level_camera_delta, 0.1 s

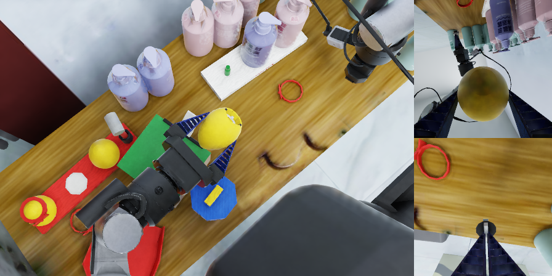R 382 1037 381, 1 100 0, 60 0 80, 5. L 24 842 192, 65 27 71, -69 -19 70, 76. Camera 1135, 0 98 20, 100 0 0

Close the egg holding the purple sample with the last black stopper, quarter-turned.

R494498500500501502495 L500500500500500500485
